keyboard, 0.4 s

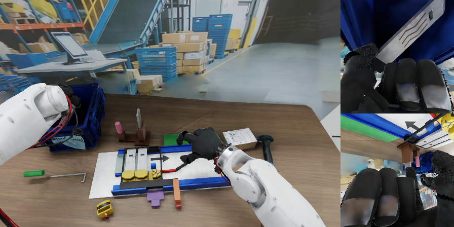R 38 539 354, -74 67 3, 18 24 -95, 35, tips -19 -118 192, -14 -170 192, -19 -128 102, 4 -122 105, 16 -120 95. L -403 523 574, 30 88 37, -79 1 61, 34, tips -21 111 195, -23 162 198, -21 118 118, -1 113 120, 10 115 110. Camera 684, 0 71 70, 100 1 0

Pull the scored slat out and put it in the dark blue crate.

R> z2 L> a2 f1 s3 z11 thumb -3 -3 1 index -2 2 1
